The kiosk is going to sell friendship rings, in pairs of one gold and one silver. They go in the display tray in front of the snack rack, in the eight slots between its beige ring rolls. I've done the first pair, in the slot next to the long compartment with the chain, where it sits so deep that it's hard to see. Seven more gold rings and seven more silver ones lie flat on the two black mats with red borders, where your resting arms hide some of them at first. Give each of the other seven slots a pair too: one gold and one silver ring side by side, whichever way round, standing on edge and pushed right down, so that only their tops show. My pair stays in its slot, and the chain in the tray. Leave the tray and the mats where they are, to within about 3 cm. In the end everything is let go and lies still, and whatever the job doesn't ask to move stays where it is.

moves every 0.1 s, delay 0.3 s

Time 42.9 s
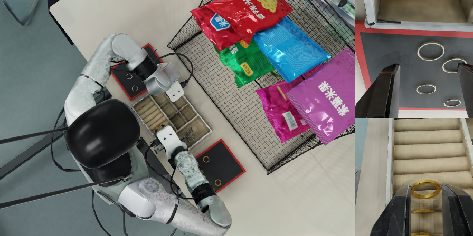C579 R486798299452552570582500557019e523747232 L481801342474592528425499434036e463738341

hold
R499504501 L500503500
R497507501 L500505500
R498509501500501500500 L500506499
R500508501 L499507499
R501507501 L499507499
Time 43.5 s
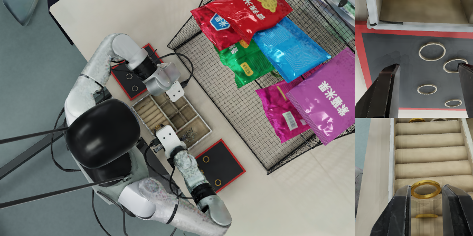C579 R485798299451552570583501556019e523748233 L482802342474592528425499434036e463738341

R501505501 L500505500
R501504501 L500504500
R500504501 L500502500
R500503501
R500502501 L501501500499500499493
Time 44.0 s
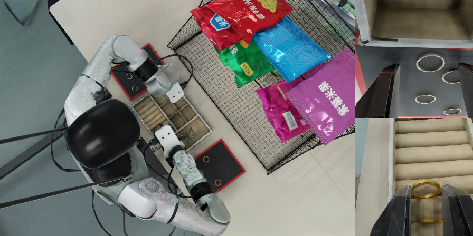C579 R484800300451551571583502556019e523750234 L481804342473592527425498433036e464739341

L501501500500500499493e502495499
R500501501 L500501500500500500492e503494499
R499501501 L497501499499500501495
R499501502 L497501499499500501485
R499500502 L498501500500500501487
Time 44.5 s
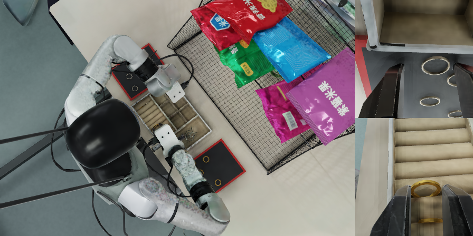C579 R484800300452551571583502556019e523751234 L482804342475593528425500434030e464739341

L499501500500500500493
L500500501500500500495
L500500501500500500495
L500501501500500500495
R500500500500500500514 L500497501500500500505
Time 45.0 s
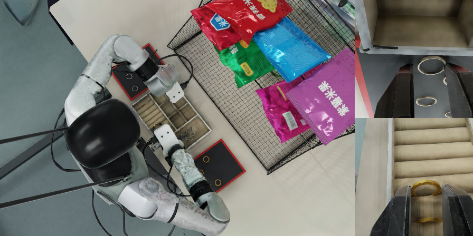C579 R484801301452552571583501556019e523751235 L481804342474593527425498434018e464738341

R500500500500500500506 L500493501
R499497500497500498500 L500493500497500497500
R498494499493499495500 L500493499494500495500
R501493498491500493500 L501492496489501491500
R505496496490501492500 L501491492486502488500
R510496493486502490500 L502489489483502485500
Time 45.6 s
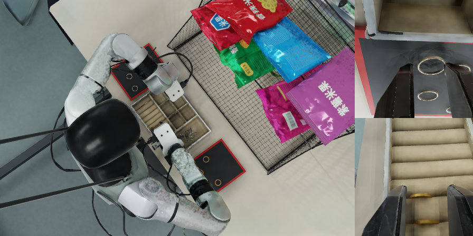C579 R484800301452554570583501556025e523750235 L481803343475593526425499433018e462737342

R514494490483502487500 L503489485481503484500
R520494486480502486512 L503488482481503484500
R523495482480502486513 L504487478481503484500
R529497479480502486507 L503486475480503483500
R532498477480502486500 L503486474480503482500
